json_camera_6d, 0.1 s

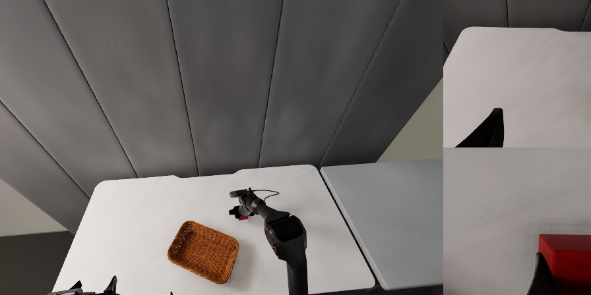R 103 325 1015, -3 50 87, 99 -13 11, 41. L -377 409 620, -8 -28 96, 99 -12 5, 100. Camera 1009, -1 -71 -71
{"right": {"position": [0.103, 0.325, 1.015], "rotation": [-0.165, -0.858, 0.486, 0.986, -0.128, 0.109], "gripper": 0.041}, "left": {"position": [-0.377, 0.409, 0.620], "rotation": [-0.098, -0.952, -0.289, 0.992, -0.117, 0.048], "gripper": 0.100}}

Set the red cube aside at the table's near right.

{"right": {"position": [0.157, 0.368, 0.970], "rotation": [-0.141, -0.852, 0.505, 0.990, -0.110, 0.091], "gripper": 0.000}, "left": {"position": [-0.377, 0.409, 0.620], "rotation": [-0.098, -0.952, -0.289, 0.992, -0.117, 0.048], "gripper": 0.100}}
